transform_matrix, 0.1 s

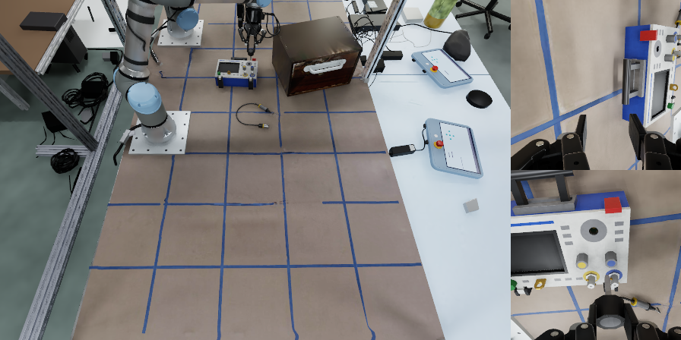R 418 1 167, -9 -53 -84, 99 -15 -1, 28. L 360 254 128, -5 -71 -71, -5 -71 71, 43. Camera 436 -1136 1006, 0 49 -87, 100 -1 0
right matrix: 0.122 0.988 -0.094 0.418 0.833 -0.153 -0.532 0.001 -0.540 -0.013 -0.842 0.167; gripper: 0.028
left matrix: 0.998 -0.052 -0.047 0.360 -0.070 -0.705 -0.706 0.254 0.003 0.707 -0.707 0.128; gripper: 0.043

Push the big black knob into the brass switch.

right matrix: 0.058 0.997 -0.047 0.401 0.816 -0.075 -0.573 0.034 -0.575 -0.005 -0.818 0.164; gripper: 0.000
left matrix: 0.998 -0.052 -0.047 0.360 -0.070 -0.706 -0.705 0.255 0.004 0.707 -0.707 0.128; gripper: 0.042
